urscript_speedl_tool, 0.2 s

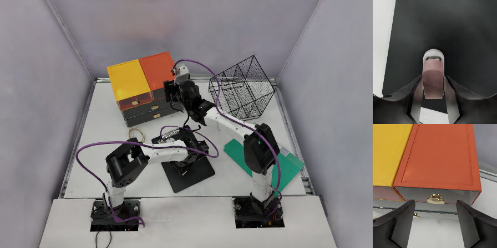R -61 703 629, -46 20 87, 89 6 45, 63. L -24 941 335, -27 94 23, 71 3 71, 28. Camera 970, 0 85 53, 100 0 0

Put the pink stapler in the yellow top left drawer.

speedl(in_tool([0.000, 0.000, 0.000, 0.00, 0.00, 0.00]), a=5) # right
rq_move(81) # right
speedl(in_tool([0.076, -0.030, -0.096, -0.10, 0.00, 0.05]), a=5) # left
rq_move(255) # left
